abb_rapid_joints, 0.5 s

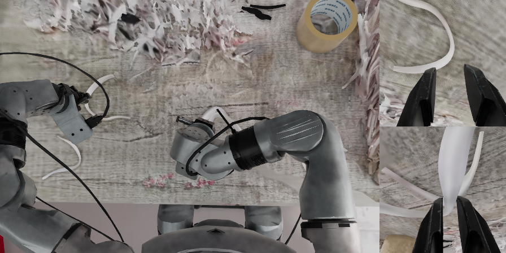R joints -88 -12 97 -12 -24 44 80, 235 20 50, 30 -14 -94, 37 93 -2, 12. L joints -80 77 -89 37 37 -60 -36, 293 316 60, 15 7 -99, -47 88 -1, 26. Camera 155 -3 704, 13 9 -99, 1 -100 -9
T_ROB_R: MoveAbsJ [-87.8,-12.3,96.9,-11.5,-24.1,43.5,79.8], vmax, fine, tool0;
T_ROB_R: g_MoveTo 12.0;
T_ROB_L: MoveAbsJ [-80.2,76.9,-88.8,37.0,37.2,-60.0,-35.9], vmax, fine, tool0;
T_ROB_L: g_MoveTo 26.1;

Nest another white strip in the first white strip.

T_ROB_R: MoveAbsJ [-88.3,-12.3,97.1,-11.6,-23.5,43.7,79.4], vmax, fine, tool0;
T_ROB_R: g_MoveTo 0.0;
T_ROB_L: MoveAbsJ [-79.8,77.3,-89.0,36.2,36.9,-59.4,-36.5], vmax, fine, tool0;
T_ROB_L: g_MoveTo 26.3;
